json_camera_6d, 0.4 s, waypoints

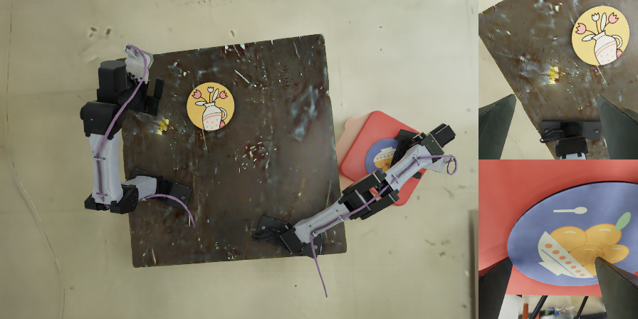R 514 -25 1572, 9 7 99, -30 95 -4, 87. L -256 -178 1295, 28 -44 85, 93 34 -12, 87. Camera 1559, -12 -2 -99
{"right": {"position": [0.514, -0.025, 1.572], "rotation": [0.949, 0.297, -0.105, -0.303, 0.952, -0.043], "gripper": 0.087}, "left": {"position": [-0.256, -0.178, 1.295], "rotation": [0.235, -0.829, -0.507, 0.932, 0.340, -0.124], "gripper": 0.087}}

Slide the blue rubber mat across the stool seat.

{"right": {"position": [0.495, 0.029, 1.573], "rotation": [0.962, 0.253, -0.104, -0.263, 0.959, -0.105], "gripper": 0.087}, "left": {"position": [-0.256, -0.178, 1.295], "rotation": [0.235, -0.829, -0.507, 0.932, 0.340, -0.124], "gripper": 0.087}}
